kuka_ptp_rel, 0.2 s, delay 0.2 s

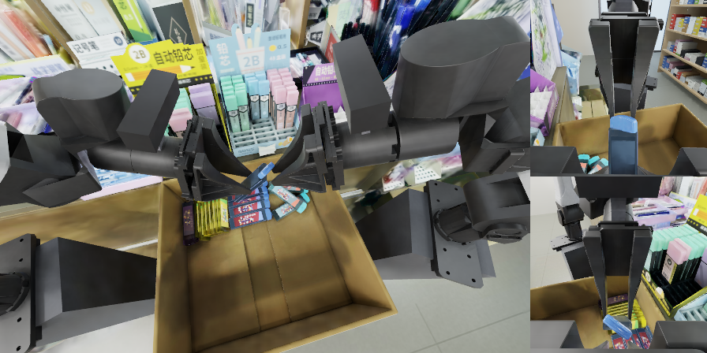R joints 3 64 27 15 -12 -3, 99 -70 255, 15 92 -36, 98 -18 -3, 20. L joints 6 96 37 44 37 7, 108 -15 232, -17 -96 -21, -98 17 4, 27. Camera -42 -28 519, 48 -7 -88, -14 -99 0

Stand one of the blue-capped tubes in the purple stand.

R: PTP_REL {A1 -0.02, A2 -0.02, A3 -0.07, A4 0.13, A5 -0.03, A6 -0.01}
R: GRIP(20.1)
L: PTP_REL {A1 -0.15, A2 0.06, A3 0.02, A4 0.04, A5 -0.17, A6 -0.05}
L: GRIP(17.0)
